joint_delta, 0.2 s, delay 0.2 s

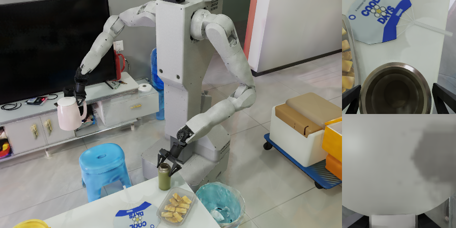R joints 35 -68 -4 100 -107 -33 -40, 373 -579 208, 25 -14 -96, -47 -88 0, 32. L joints -19 23 -17 -101 26 29 -14, 446 206 122, 70 -10 -71, -13 -99 1, 86. Torso joints -366. Base. Camera 1335 933 1270, -65 -50 -56, -61 79 0

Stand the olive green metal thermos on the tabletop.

R500500500500500500500468 L500500500500499497500504 B500500500
